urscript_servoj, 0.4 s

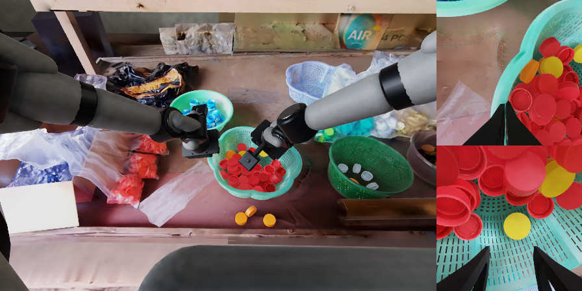R joints -86 21 -110 -89 -4 28 -32, 523 -87 76, 44 -8 -90, 66 70 26, 42. L joints -76 38 -101 -92 123 5 18, 501 87 86, 46 -31 -83, -11 -95 30, 1. Torso joints 612. Base. Camera 62 59 564, 69 1 -72, 2 -100 0
servoj([-1.4952, 0.3710, -1.9267, -1.5492, -0.0735, 0.4929, -0.5567]) # right
rq_move(135) # right
servoj([-1.3296, 0.6594, -1.7624, -1.5976, 2.1554, 0.0886, 0.3068]) # left
rq_move(253) # left
set_torso([0.612])
set_base([0.000, 0.000, 0.0000])

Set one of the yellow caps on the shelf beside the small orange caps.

servoj([-1.4748, 0.3607, -1.9267, -1.5259, -0.0803, 0.4888, -0.5525]) # right
rq_move(132) # right
rq_move(255) # left
set_base([0.000, 0.000, 0.0004])
